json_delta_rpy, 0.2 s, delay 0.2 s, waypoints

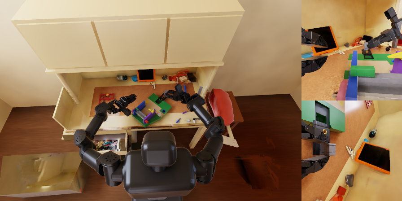R 696 -149 59, 63 60 -50, 69 -72 1, 32. L 634 147 115, 64 -69 -34, -24 25 -94, 21. Camera -165 36 1249, 55 -2 -83, -5 -100 -1

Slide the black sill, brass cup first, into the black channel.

{"right": {"position": {"x": -2.1, "y": 1.7, "z": 2.1}, "rotation": {"roll": 0.1, "pitch": 0.1, "yaw": 0.0}, "grip": 0.00}, "left": {"position": {"x": 0.0, "y": -0.1, "z": 0.4}, "rotation": {"roll": 0.0, "pitch": -0.2, "yaw": -0.2}, "grip": 0.24}}
